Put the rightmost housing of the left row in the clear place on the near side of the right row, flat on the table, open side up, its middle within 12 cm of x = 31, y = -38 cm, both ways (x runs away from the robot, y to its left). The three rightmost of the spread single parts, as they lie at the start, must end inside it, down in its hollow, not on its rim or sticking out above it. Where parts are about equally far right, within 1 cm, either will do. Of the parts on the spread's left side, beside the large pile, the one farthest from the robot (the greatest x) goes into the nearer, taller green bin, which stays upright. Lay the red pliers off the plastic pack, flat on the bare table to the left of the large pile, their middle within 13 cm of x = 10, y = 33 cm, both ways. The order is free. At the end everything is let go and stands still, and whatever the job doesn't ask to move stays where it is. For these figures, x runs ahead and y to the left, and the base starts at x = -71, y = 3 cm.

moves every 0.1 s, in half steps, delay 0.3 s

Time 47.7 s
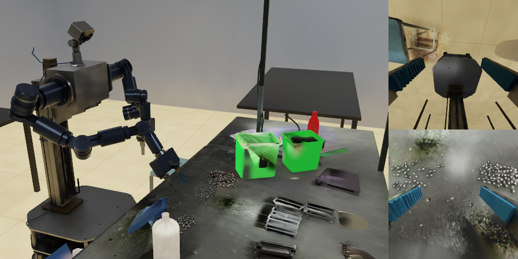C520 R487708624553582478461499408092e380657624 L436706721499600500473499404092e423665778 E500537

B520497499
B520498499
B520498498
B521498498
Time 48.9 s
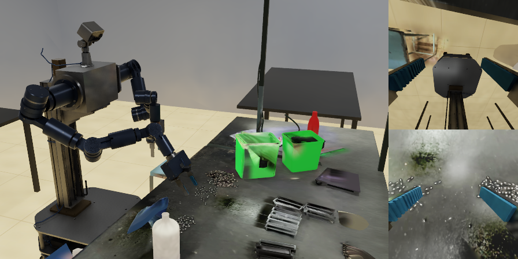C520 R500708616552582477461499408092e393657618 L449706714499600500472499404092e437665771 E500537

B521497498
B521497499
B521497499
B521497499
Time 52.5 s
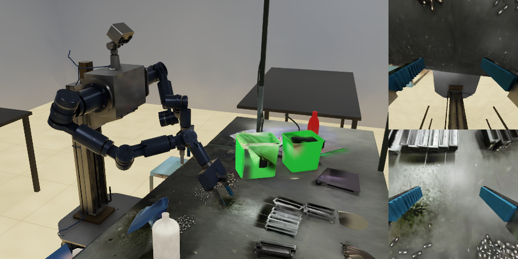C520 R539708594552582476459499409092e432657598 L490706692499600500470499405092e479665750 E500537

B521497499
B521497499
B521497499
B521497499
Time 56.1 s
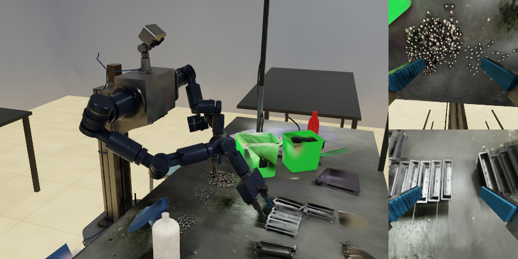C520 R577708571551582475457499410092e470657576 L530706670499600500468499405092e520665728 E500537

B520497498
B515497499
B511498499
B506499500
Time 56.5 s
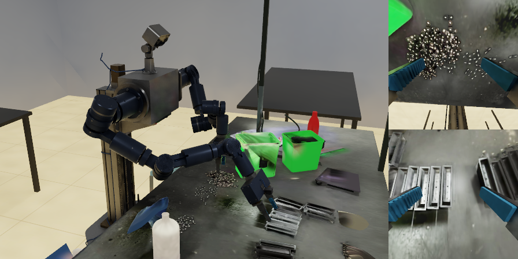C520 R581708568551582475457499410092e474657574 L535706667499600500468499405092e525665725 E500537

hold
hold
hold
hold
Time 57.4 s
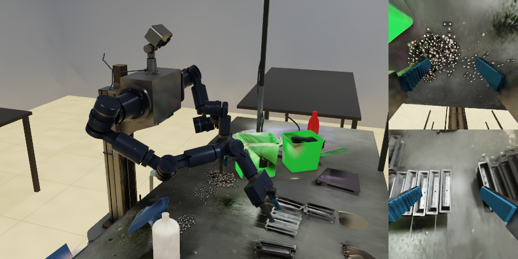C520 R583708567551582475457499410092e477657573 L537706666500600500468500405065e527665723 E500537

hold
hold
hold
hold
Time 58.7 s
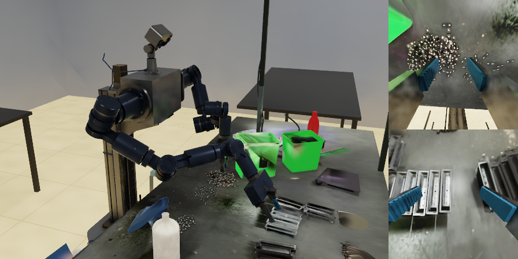C520 R583708567551582475457499410092e477657573 L538707665500600500468500405047e528665723 E500537

L516510491
L514512492500500500524
L518516490500500500524
L520516490500500500507
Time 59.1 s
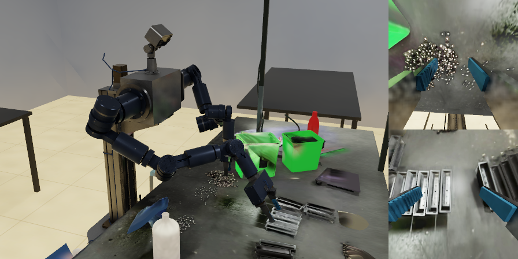C520 R583708567551582475457499410092e477657573 L543711663501600500468500405049e532663724 E500537

L520516490
L520516490
L517514489
L516514491
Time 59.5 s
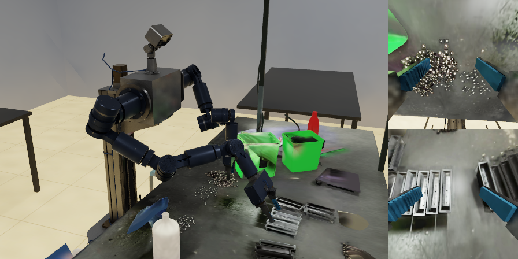C520 R583708567551582475457499410092e477657573 L546714661501600500468500405074e533661724 E500537

L510508494
L507510497500500500507
L507514497500502500506
L509514496
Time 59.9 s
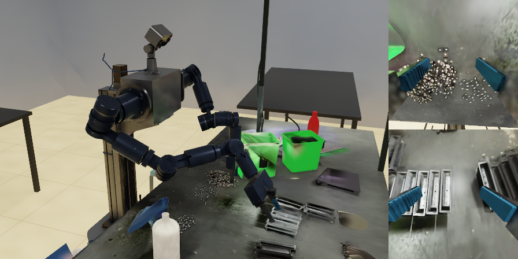C520 R583708567551582475457499410092e477657573 L550717659501600500468501405074e534659724 E500537

L510512498
L506510500
L506510498
L506508498
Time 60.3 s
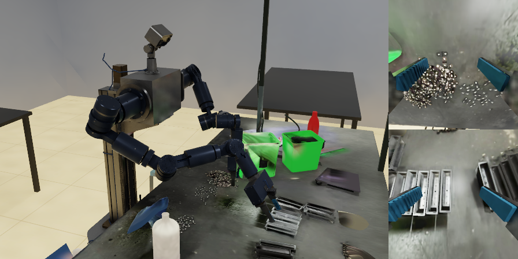C520 R583708567551582475457499410092e477657573 L552720658501600500468500405080e535659723 E500537

L506508498
L504508498
L504506498
L504506498
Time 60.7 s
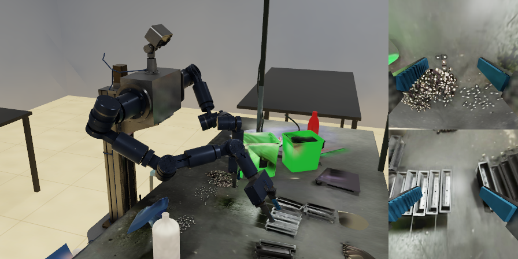C520 R583708567551582475457499410092e477657573 L553722658501600500467500405080e535659723 E500537

L504506498
L504504498
L502504499
L502504499
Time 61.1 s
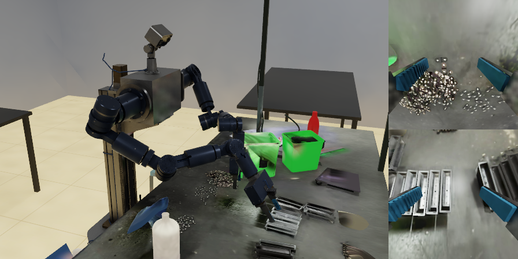C520 R583708567551582475457499410092e477657573 L554724658501600500468500405080e535658723 E500537

L502504499
L502504499
L502504499
L503504501
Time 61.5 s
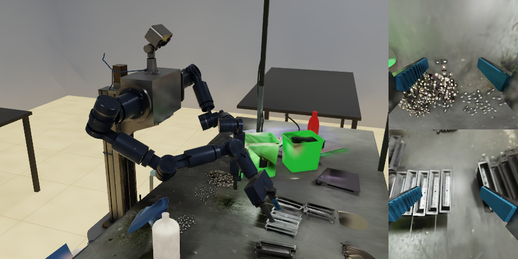C520 R583708567551582475457499410092e477657573 L555724658501600500468500405080e535658723 E500537

L502504499
L502504499
L504504498
L504504498
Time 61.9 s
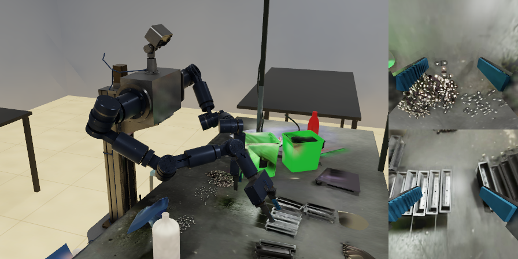C520 R583708567551582475457499410092e477657573 L555725658501600500468500405080e535658723 E500537

hold
hold
hold
hold
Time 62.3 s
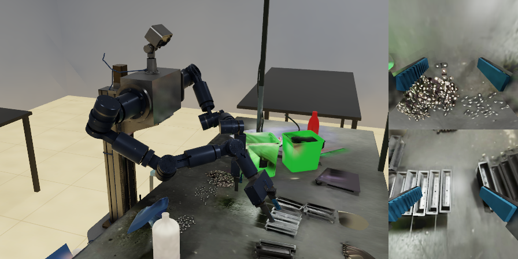C520 R583708567551582475457499410092e477657573 L556726658501600500468501405080e535658723 E500537

hold
L499504498502496499500
L499508498
L499506498500496500500
L499506498
L499506498500496500500
L499506498
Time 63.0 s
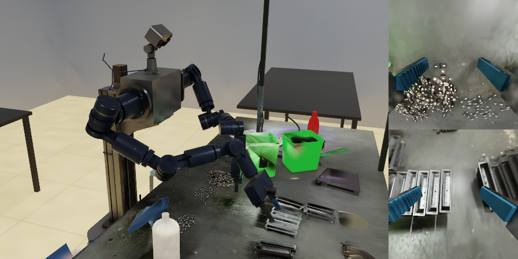C520 R583708567551582475457499410092e477657573 L556727657501600501469501405080e535657722 E500537

L499504498500496500500
L500504500
L500504500
L498504501
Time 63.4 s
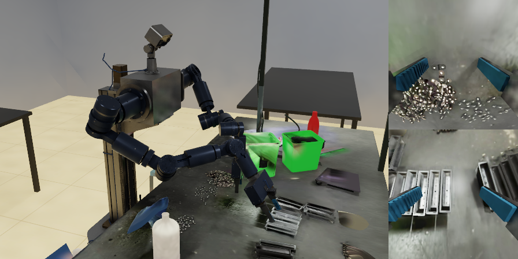C520 R583708567551582475457499410092e477657573 L556728657501600501472501404080e535657722 E500537

L496502502
L496502502
L496502502
L496502502
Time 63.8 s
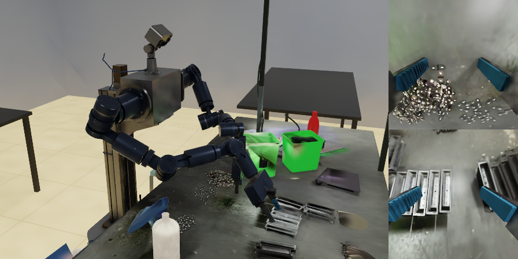C520 R583708567551582475457499410092e477657573 L556729657501600501473501404080e534657722 E500537

L499504503
L501504502
L501504502
hold
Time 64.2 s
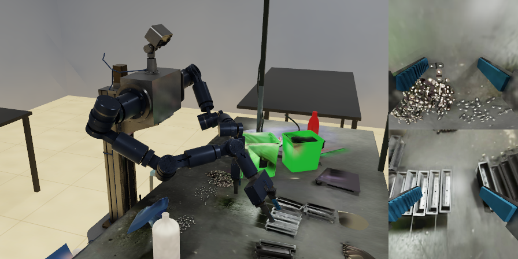C520 R583708567551582475457499410092e477657573 L555729657501600500473501404080e534658722 E500537

L500502500500500500460
L500502500500500500460
L500500500500500500460
L498500501500500500472
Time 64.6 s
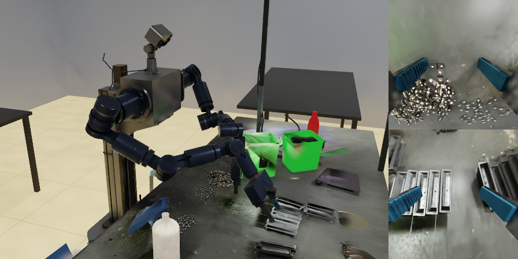C520 R583708567551582475457499410092e477657573 L555729657501600501473501404071e534658722 E500537

L498500501500500500488
L500500500500500500495
hold
hold
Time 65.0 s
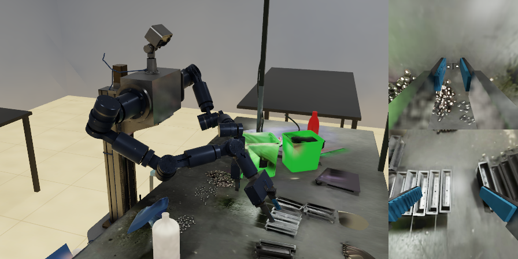C520 R583708567551582475457499410092e477657573 L555730657501600500473501404022e534658723 E500537

L500502500500500500506
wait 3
L500488500
L499476498
L498478496
L498478494
L498476490
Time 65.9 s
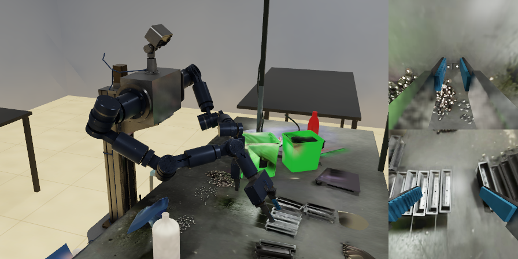C520 R583708567551582475457499410092e477657573 L555728657501600501473501404022e534658722 E500537

L498478490
L498488494
hold
hold
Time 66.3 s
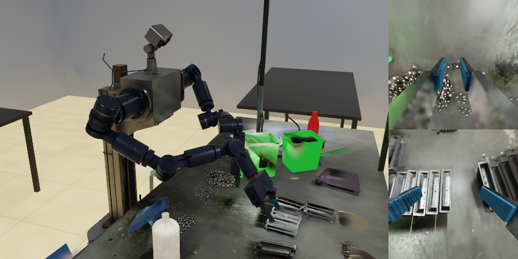C520 R583708567551582475457499410092e477657573 L555723656501600501473501404022e534656721 E500537

hold
L501466493498504501500e508488499
L496380476491514499500e527454491
L486294471486526497500e541418485
L473264492488538492500e543396484
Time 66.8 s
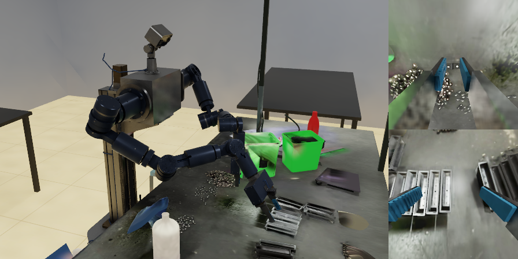C520 R583708567551582475457499410092e477657573 L554721655501600501472501404022e535654720 E500537

L467292514493540488500e534400488
L475368519495528489500e518432492
L490450508498512494500e506474498
L500492500
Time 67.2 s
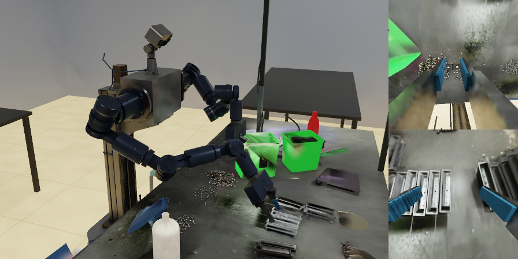C520 R583708566551582475457499410092e477657573 L549679652503600492452494412022e542639717 E500537

L500500500
hold
hold
L517502519503496501500e511502511
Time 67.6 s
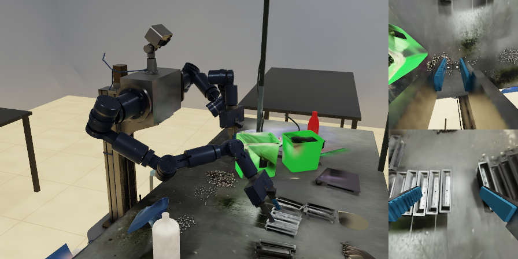C520 R583708566551582475457499410092e477657573 L547668654506599490444495417022e544632717 E500537

L561508570507486506500e538514545
L605512628508474510500e566526585
L623508670508466510500e574530614
L617500685509466507500e567524624
L593496665508472503500e551514611
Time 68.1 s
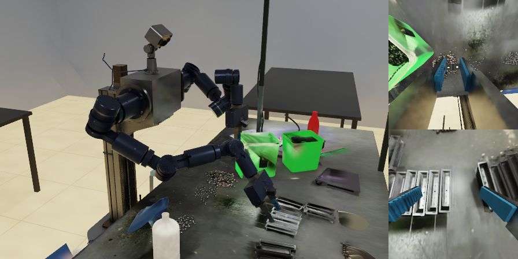C520 R583708566551582475456499410092e476657573 L556669664504600494450496413022e550633724 E500537

L556494607504482500500e528508573
L520498542502492499500e510502528
L503500507
hold
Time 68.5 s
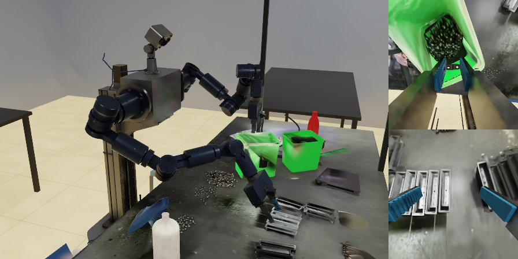C520 R583708566551582475457499410092e476657573 L578668699500600500471500404022e562638746 E500537

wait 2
L504532498e499516513
L509604496e497548545
L507656501e493568566
L497632508e491556556
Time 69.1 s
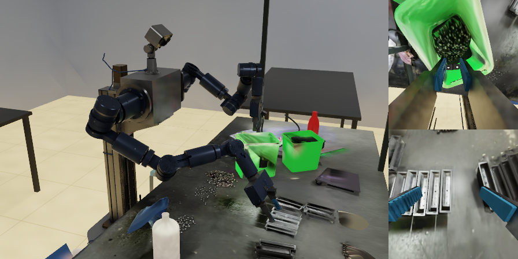C520 R583708567551582475457499410092e477657573 L580669702501600500473500404022e563639751 E500537

L496558506e495524524
L499510503
hold
hold
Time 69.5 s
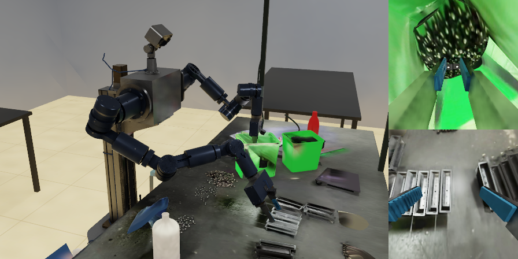C520 R583708567551582475457499410092e477657573 L580694703500600500473500404022e562649760 E500537

hold
L500500500500500500519
L500500500500500500519
L500500500500500500505
hold
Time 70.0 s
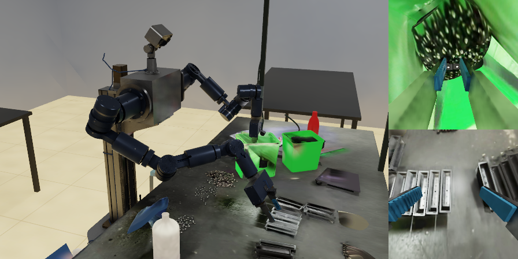C520 R583708567551582475457499410092e477657573 L580695703500600500473500404028e562650761 E500537

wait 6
L504468498e511474495
L507392497e531418487
L504338498e539376484
L496364502e526396489
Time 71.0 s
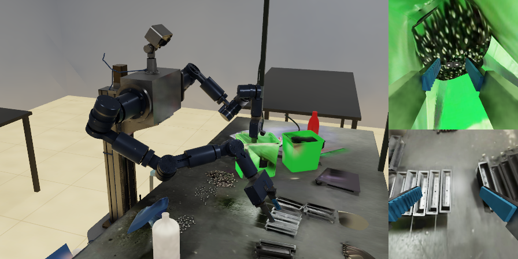C520 R583708567551582475457499410092e477657573 L580694703500600500473500404041e563647760 E500537

L498440501e509454496
L500490500
hold
hold
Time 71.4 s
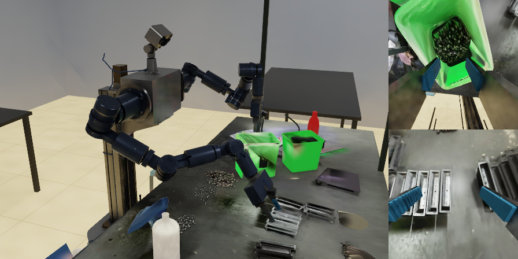C520 R583708566551582475457499410092e477657573 L581668702501600499473500404041e568629758 E500537

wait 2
R497526503e495510509
R494574511502502499500e485530526
R491582515503504501500e485532532
R493540509e494514518
R497506503
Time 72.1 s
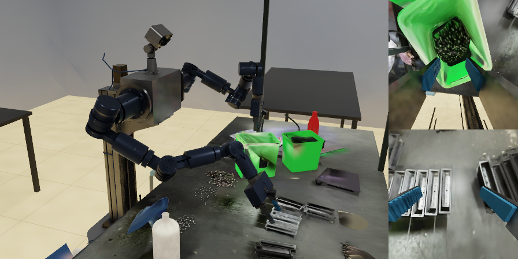C520 R583712567552582475456500410092e476659574 L581667702501600499473500404041e568628758 E500537

hold
hold
hold
hold
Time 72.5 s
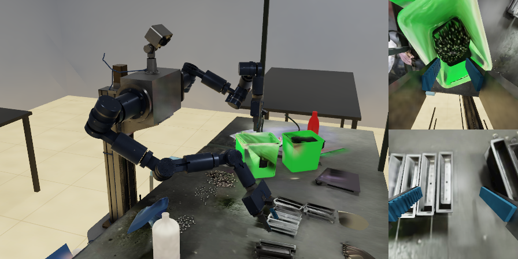C520 R582720569551582475455500411092e474662577 L580667702501600499473500404041e568628758 E500537

R503510497500500500460
R505520496500500500460
R503512497498500501460
R502502499500500500460
R501500502500500500476
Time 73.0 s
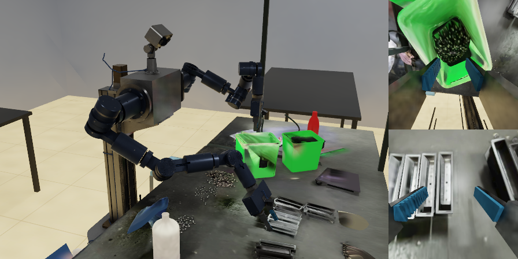C520 R582721568551582475455500411065e474662578 L580667702501600499473500404041e568628758 E500537

R500500500500500500493
hold
hold
hold
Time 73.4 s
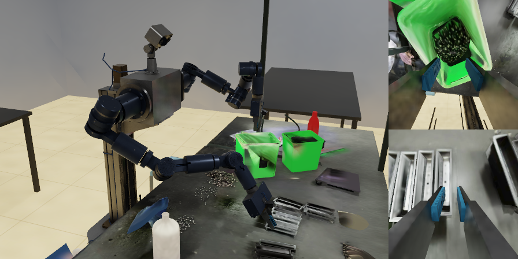C520 R583723568551582474455500411018e475662578 L580667702501600499473500404041e568628758 E500537

hold
R500510500
R500518500
R500518500
R501518502
R500512500
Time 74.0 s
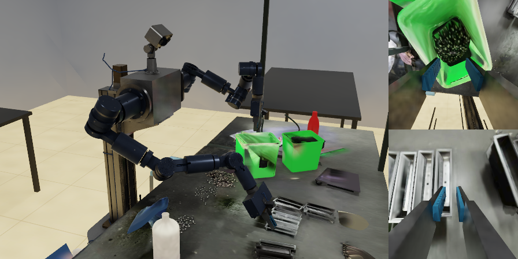C520 R583723568551582475455500411017e474662578 L580667702501600499473500404041e568628758 E500537

R500504500500500500483
R500500500500500500483
hold
hold
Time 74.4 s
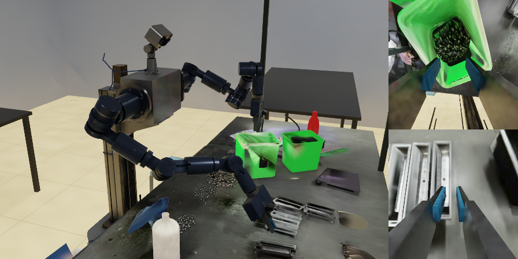C520 R583726568551582475455500411009e474662579 L580667702501600499473500404041e568628758 E500537

hold
R500488500
R500476500
R500474500
R501474502
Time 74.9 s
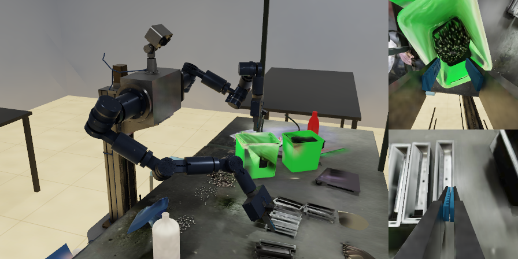C520 R583726568551582474455500411002e474662579 L580667702501600499473500404041e568628758 E500537

R500474500
R500472500
R500484500
R500496500
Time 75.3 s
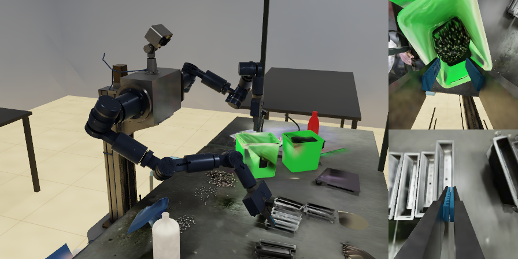C520 R583721569551583475455500411002e475662578 L580667702501600499473500404041e568628758 E500537

hold
hold
hold
R498498501500504500499e501500502
